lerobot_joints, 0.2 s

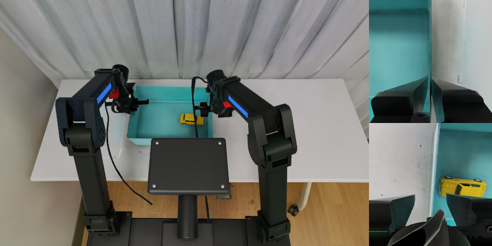R joints 18 128 94 -50 -5 16, 419 -92 94, 9 10 -99, -6 99 9, 49. L joints 0 132 99 -58 6 2, 430 242 81, -1 -10 -99, -1 99 -10, 3. Camera 2 0 875, 44 3 -90, 3 -100 -1
{"right_j1.pos": 18.0, "right_j2.pos": 128.3, "right_j3.pos": 94.1, "right_j4.pos": -49.6, "right_j5.pos": -5.5, "right_j6.pos": 15.7, "right_grip.pos": 58, "left_j1.pos": 0.3, "left_j2.pos": 132.3, "left_j3.pos": 98.6, "left_j4.pos": -57.9, "left_j5.pos": 5.8, "left_j6.pos": 1.5, "left_grip.pos": 3}

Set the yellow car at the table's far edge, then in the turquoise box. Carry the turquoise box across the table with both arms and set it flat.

{"right_j1.pos": 18.2, "right_j2.pos": 129.1, "right_j3.pos": 93.8, "right_j4.pos": -46.5, "right_j5.pos": -4.8, "right_j6.pos": 17.9, "right_grip.pos": 58, "left_j1.pos": 0.1, "left_j2.pos": 132.8, "left_j3.pos": 98.5, "left_j4.pos": -57.2, "left_j5.pos": 6.4, "left_j6.pos": 0.3, "left_grip.pos": 0}
